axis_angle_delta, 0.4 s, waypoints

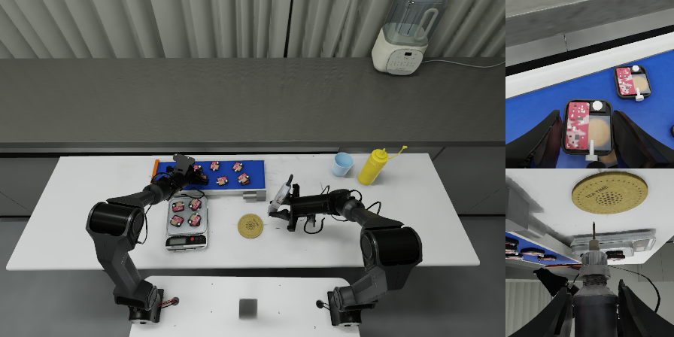R 265 -87 127, 15 84 -52, -98 18 0, 33. L 444 201 87, 75 -21 -63, -32 -95 -6, 36. Camera -133 -25 933, 57 1 -82, 1 -100 0

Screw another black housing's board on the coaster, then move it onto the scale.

right position: 0.0 0.0 0.0; rotation: 0.88 -0.47 -0.03 0.1; gripper: 0.8
left position: -11.2 -12.4 -1.7; rotation: 0.00 0.02 -1.00 26.0; gripper: 2.5
